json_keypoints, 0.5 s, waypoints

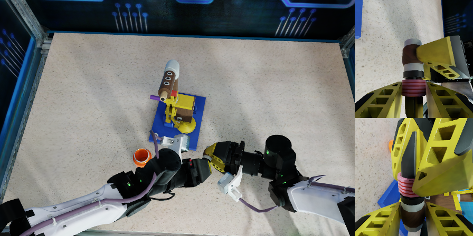R 267 -52 102, 27 93 -25, 24 19 95, 28. L 228 -32 108, 38 -76 -53, -10 -60 79, 26. Camera 34 34 826, 43 1 -90, 4 -100 1
{"right": {"points": [234.9, -164.0, 131.8, 261.2, -56.8, 79.1, 272.6, -47.8, 124.4]}, "left": {"points": [182.2, 58.5, 171.6, 225.8, -46.3, 126.4, 230.4, -18.5, 89.8]}}

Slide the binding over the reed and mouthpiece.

{"right": {"points": [234.4, -163.3, 133.0, 263.8, -53.3, 93.8, 268.5, -49.6, 112.9]}, "left": {"points": [184.6, 59.0, 167.9, 230.2, -39.3, 115.6, 231.9, -27.9, 99.3]}}
